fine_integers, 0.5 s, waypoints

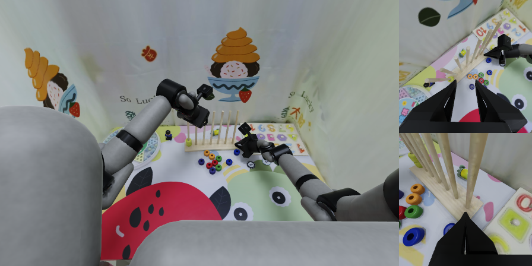R 616 -113 23, 55 58 -60, 72 -69 0, 0. L 580 57 214, 45 -36 -82, -61 -79 1, 39. Base. Camera 64 58 682, 69 1 -72, 1 -100 0
61643,-11295,2292,-23293,-9985,-11618,0,58009,5708,21383,26676,-9097,8394,3887,0,0,0

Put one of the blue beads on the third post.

60993,-11521,2384,-23350,-9966,-11395,0,57611,1622,19090,27686,-7322,8822,3973,2,-3,24
